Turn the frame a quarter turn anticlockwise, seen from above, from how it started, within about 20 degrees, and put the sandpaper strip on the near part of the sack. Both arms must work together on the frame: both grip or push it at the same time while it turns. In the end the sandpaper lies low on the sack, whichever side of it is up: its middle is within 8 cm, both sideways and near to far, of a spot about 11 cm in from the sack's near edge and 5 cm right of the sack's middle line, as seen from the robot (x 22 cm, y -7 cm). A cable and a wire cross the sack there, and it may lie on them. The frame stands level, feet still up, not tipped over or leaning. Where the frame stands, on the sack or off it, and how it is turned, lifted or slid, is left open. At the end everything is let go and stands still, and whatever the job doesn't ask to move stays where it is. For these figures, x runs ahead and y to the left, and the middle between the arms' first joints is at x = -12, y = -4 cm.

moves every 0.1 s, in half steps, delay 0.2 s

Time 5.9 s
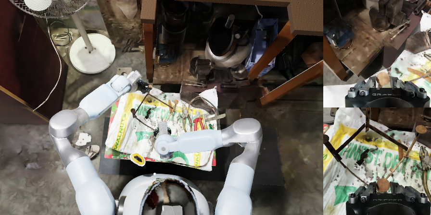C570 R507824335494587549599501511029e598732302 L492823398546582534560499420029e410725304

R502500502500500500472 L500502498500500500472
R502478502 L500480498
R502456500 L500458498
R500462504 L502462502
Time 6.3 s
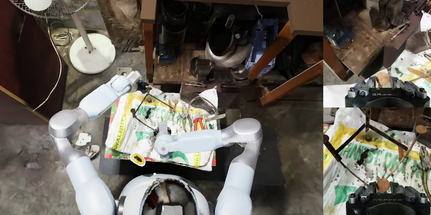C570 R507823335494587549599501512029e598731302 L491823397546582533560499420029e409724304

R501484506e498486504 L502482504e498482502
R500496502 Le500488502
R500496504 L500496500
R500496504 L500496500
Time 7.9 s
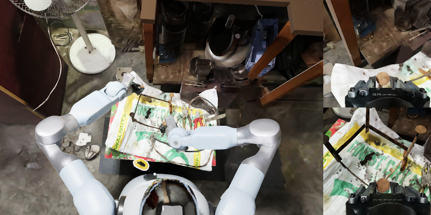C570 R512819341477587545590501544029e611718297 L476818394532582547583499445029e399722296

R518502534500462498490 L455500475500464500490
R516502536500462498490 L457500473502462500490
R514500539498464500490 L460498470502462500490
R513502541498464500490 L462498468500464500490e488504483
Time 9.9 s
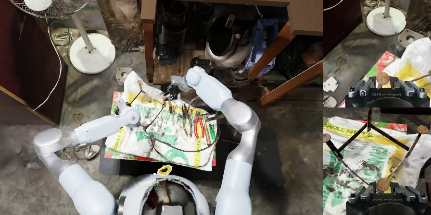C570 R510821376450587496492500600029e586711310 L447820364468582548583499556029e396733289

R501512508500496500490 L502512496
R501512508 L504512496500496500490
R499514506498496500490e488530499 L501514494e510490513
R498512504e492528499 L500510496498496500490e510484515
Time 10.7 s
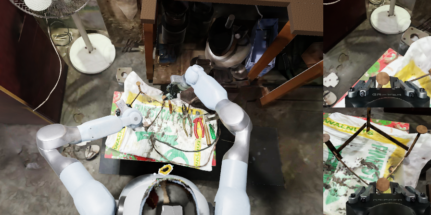C570 R509824379450587494488500599029e582717311 L447823363467582546580499560029e398730293

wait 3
R500502498500500500529 L500502498500500500530
R500502498500500500529 L500502498500500500530
R500500498500500500525 L500502498500502500525
R500500498500500500509 L500500500500502500509
hold
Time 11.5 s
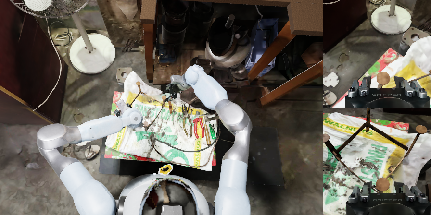C570 R509824379450586494489500599055e582717311 L447823363466582546580499560056e398730293

hold
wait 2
R512486501500504500500 L507484491
R520470502500508500500 L512470483
R529464505502520502500 L520448480
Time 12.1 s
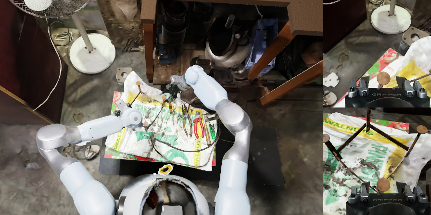C570 R510824379450587495490500599057e585716310 L447823362466582546580500559058e398729293

R528466501502530502500 L524436477e499462512
R519480490498518502500 L520452486e502460514
R517482488500518504500e556498476 L511460493
R532480496502532504500e575500465 L507458489
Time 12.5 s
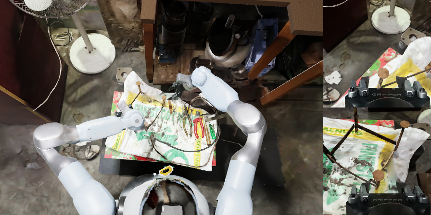C570 R517817380450586504506499600057e596711306 L451813358467582546580499559058e397725294

R543486487500534504500 L506470495
R534492478501532506500 L504486502e508464513
R531506472501532506500 Le510460517
R530522464500534504500 L499494506
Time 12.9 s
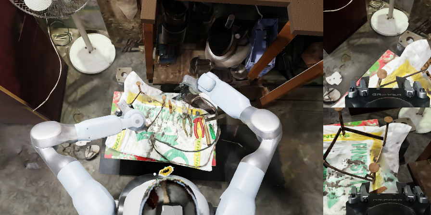C570 R526814381451585519532497595057e609711299 L452808356467583546580499560058e397720295

R513534458500534504500 L500498502
R501538456498532504500 Le509476511
R493544457498532504500 Le512468513
R491546461500532504500 L500494504
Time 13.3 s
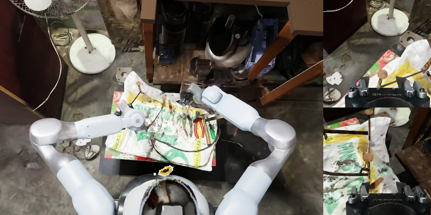C570 R532819376456583533556497583057e620716291 L452808356467582546580499560058e398715296

R487548459500532504500
R484546464501534506500e499538492
R480546466501534506500e492540497 Le511474511
R482548466500532504500 Le514470513
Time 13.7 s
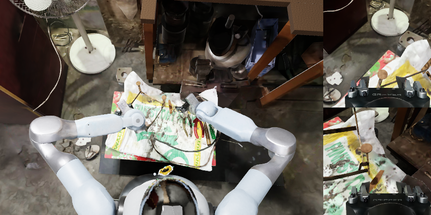C570 R531828371464581546577497564057e622725287 L451807357466582546580499559058e399711298

R476548467500532504489 L498496504
R476546470500534504489
R477528478498518504492
R482526482498516504500 Le511478509
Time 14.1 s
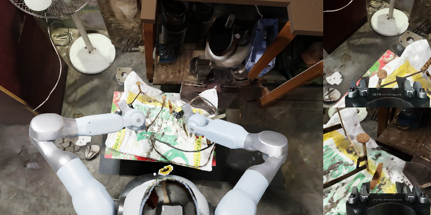C570 R529837366477580555591498542049e619734287 L452807357467582546580499559058e400708299

R489526493502524502500 Le511474511
R482534484500520502500 L496496504
R491520491500510502500e487534493
R496516498500510502500e489528491
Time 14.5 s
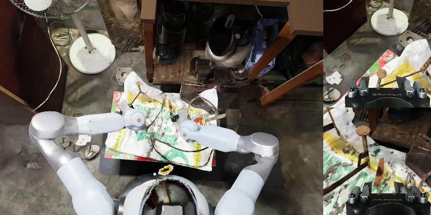C570 R526842364483579558596499530047e615742287 L452807357467582546581499559058e401705300

R498518500500514502500
R492520499498512502500 Le509484507
R494516499500510500500 Le509482507
R496514500500510500500 L498496502
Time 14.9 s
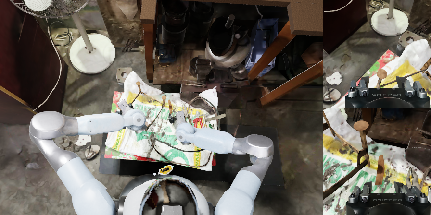C570 R526845363486579560598500522047e612747286 L452808357467582546580499559058e402705300

R494516499500508502500
R496514500500508502500
R498510500
R496504500
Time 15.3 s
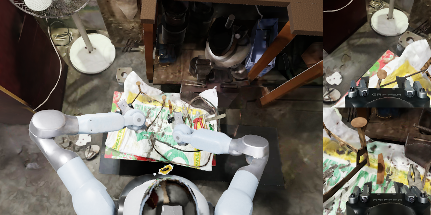C570 R525848364490579561599500516047e609750286 L452807357467582546581499559058e403703301

hold
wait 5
R496510519500502500500
R494520537
R495528545500504500500
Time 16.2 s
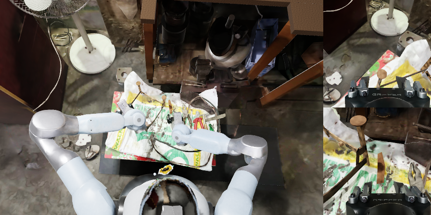C570 R524849365491579561599501515047e607751287 L452807357467582547581499559058e403703301

R501534542
R499534528
R504532516
R503520506500500498460e491516493
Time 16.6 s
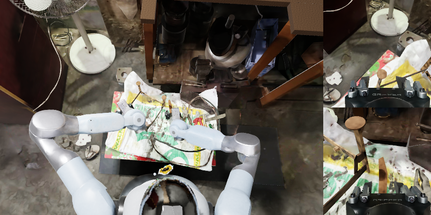C570 R523855373491579561599501513047e601754289 L452807357467582547581499559058e403703301

R502508502500500498460e497512492
R504504498500500500465
R504504498500500500483
R504504498500500498483
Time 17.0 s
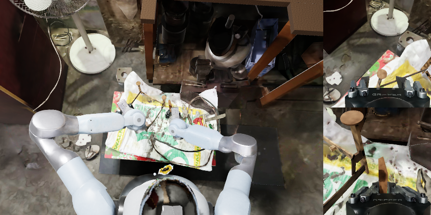C570 R523857374492579561599501513018e600756289 L452807357467582546581499559058e403703301

R504504498500500498483
R509480473500494500490
R516458448500488500490
R510466463500490500490
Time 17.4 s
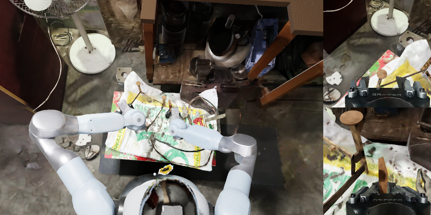C570 R524856372491579561599501514018e601755288 L452807357467582546581499559058e403703301

R492484487
R494496499
hold
hold
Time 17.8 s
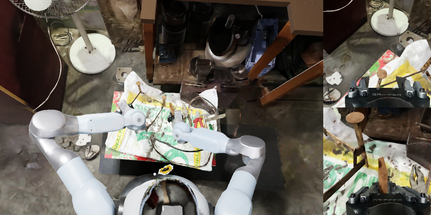C570 R525852367489579561599501517018e608752286 L452807357467582546581499559058e403703301

R504490483500490500490
R510482469500482500490
R520478449500476498490
R517476436500470500490
R512484450500478500490
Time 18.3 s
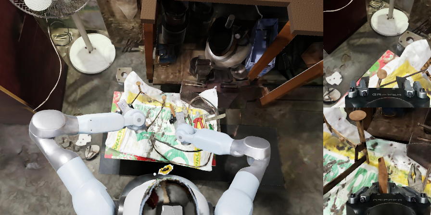C570 R527849362483579559596500528018e613748283 L452807357467582546581499559058e403703301

R512488450500478500490e544482465
R511486436500470502490e551478456
R518496446498480500490
R508498445498478500490
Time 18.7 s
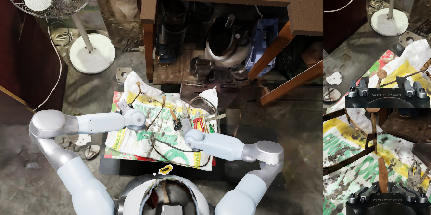C570 R530846350471578555589500546018e623743277 L452807357467582546581499559058e403703301

R505492435500472500490
R516500448498480498490
R502502445498478500490
R501504437500472500490e526490465
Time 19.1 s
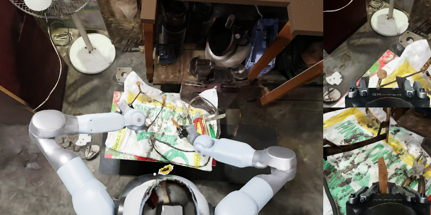C570 R532846339463579549580500560018e631738271 L452807357467582546581499559058e403703301

R504508445500480500490e520496467
R499514454498482500490
R491518455500478502490
R499520460500482500490
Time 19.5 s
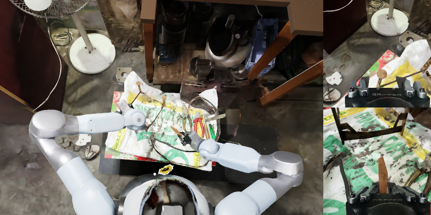C570 R531847328455579542569500573018e634736267 L452807357467582546581499559058e403703301

R503518470498488498490
R500518482
R501518492
R499520492e497516492
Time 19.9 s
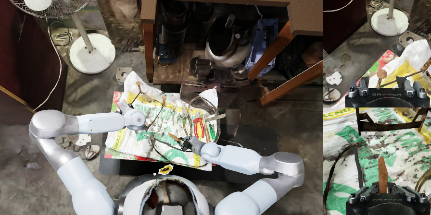C570 R531851322451579537561500579018e634736266 L452807357467582546581499559058e403703301

R499516492e499516492
R499514494
R497512494
R500512496
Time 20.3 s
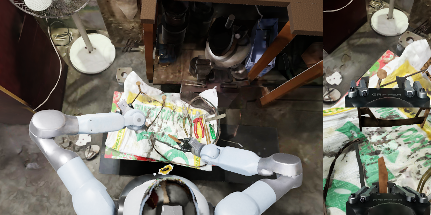C570 R530854320451579537561501579018e634738265 L452807357467582546581499559058e403703301

R500512496
R502510498500498500521
R500506498500498500521
R502502498500500500517
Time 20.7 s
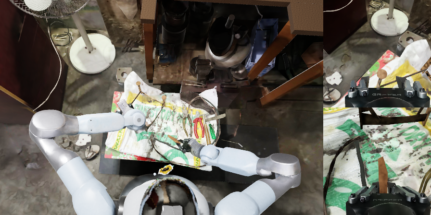C570 R530856320451579537561501579020e633739266 L452807357467582546581499559058e403703301

R500500498500500500505
hold
hold
R500470498
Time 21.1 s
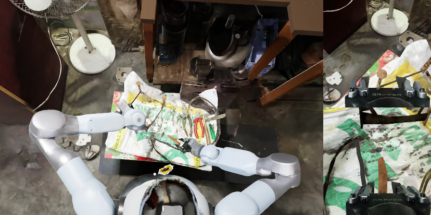C570 R530856320451579537561501579037e634738265 L452807357467582546581499559058e403703301

R500438498
R507408495
R515396488
R507434489e525474459
R494474497e508500479
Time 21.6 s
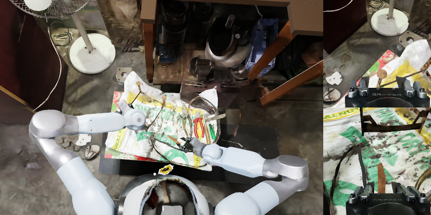C570 R533841318452580537561500579037e638733261 L452807357467582546581499559058e403703301

R497500494
hold
hold
hold
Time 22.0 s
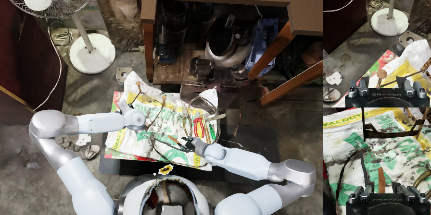C570 R532838318451579537561501579037e640731258 L452807357467582546581499559058e403703301

hold
hold
hold
hold
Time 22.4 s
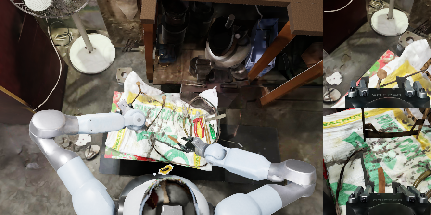C570 R533838318451579537561501579037e640731257 L452807357467582546581499559058e403703301

hold
hold
hold
hold
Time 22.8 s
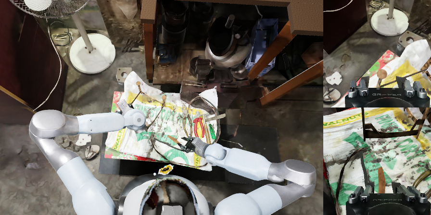C570 R533838318451579537561501579037e640731257 L452807357467582546581499559058e403703301

hold
hold
hold
hold
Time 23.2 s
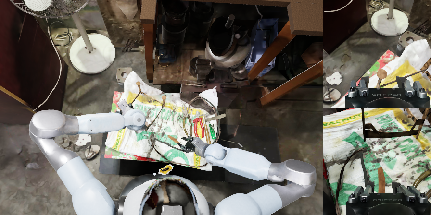C570 R533838318451579537561501579037e640731257 L452807357467582546581499559058e403703301

done
